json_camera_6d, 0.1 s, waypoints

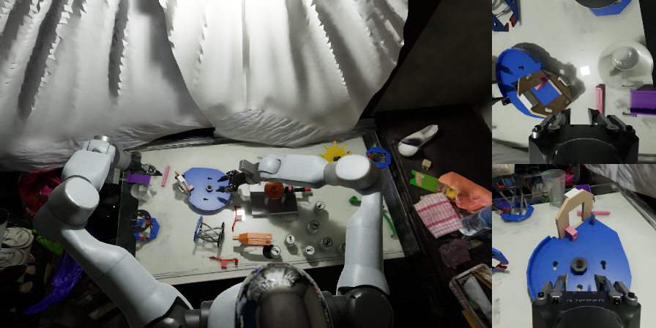R -122 95 1269, -74 26 62, 11 -87 49, 44. L -372 46 1224, 39 28 88, -92 1 40, 29. Camera 1230, 0 -46 -89
{"right": {"position": [-0.122, 0.095, 1.269], "rotation": [-0.666, -0.427, -0.612, 0.110, -0.867, 0.486], "gripper": 0.044}, "left": {"position": [-0.372, 0.046, 1.224], "rotation": [-0.104, 0.960, -0.260, -0.916, 0.009, 0.401], "gripper": 0.029}}

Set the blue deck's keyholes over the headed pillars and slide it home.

{"right": {"position": [-0.126, 0.096, 1.270], "rotation": [-0.665, -0.428, -0.612, 0.110, -0.867, 0.487], "gripper": 0.043}, "left": {"position": [-0.380, 0.048, 1.228], "rotation": [-0.090, 0.960, -0.264, -0.923, 0.019, 0.384], "gripper": 0.028}}
